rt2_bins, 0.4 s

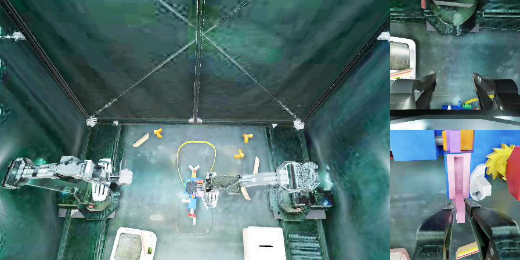R 12 -73 77, 3 5 -100, 100 -5 3, 9. L 2 336 276, 1 -9 -100, 100 2 1, 51. Camera -226 20 1231, 44 -2 -90, 1 -100 2

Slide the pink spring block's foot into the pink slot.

0 128 129 128 121 128 128 255 128 128 128 128 128 128 0
